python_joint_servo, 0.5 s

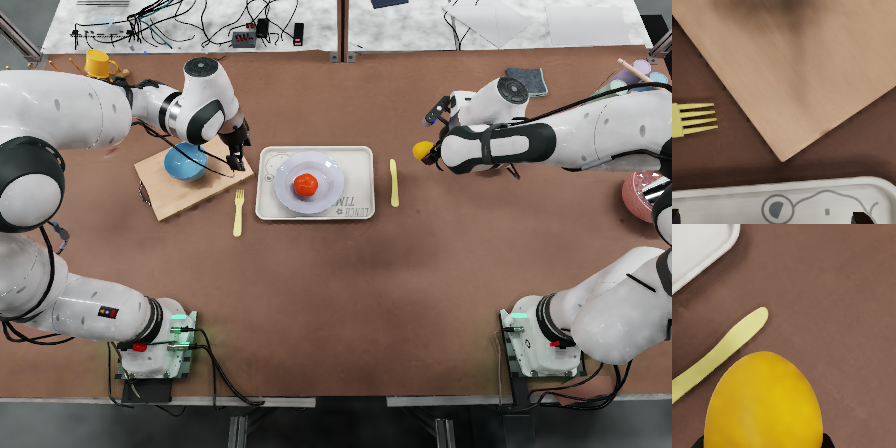R joints 44 4 -14 -142 22 161 -38, 465 -250 139, 19 22 -96, 77 -64 0, 54. L joints -12 9 -14 -133 3 142 -113, 469 304 124, 0 0 -100, 99 -10 0, 84. Camera -97 20 1040, 36 1 -93, 0 -100 -1
right.servo_j([0.774, 0.073, -0.238, -2.486, 0.382, 2.818, -0.669])
right.gripper.move(0.054)
left.servo_j([-0.201, 0.154, -0.249, -2.322, 0.058, 2.471, -1.965])
left.gripper.move(0.084)

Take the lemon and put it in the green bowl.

right.servo_j([0.668, -0.001, -0.307, -2.552, 0.482, 2.796, -0.914])
right.gripper.move(0.013)
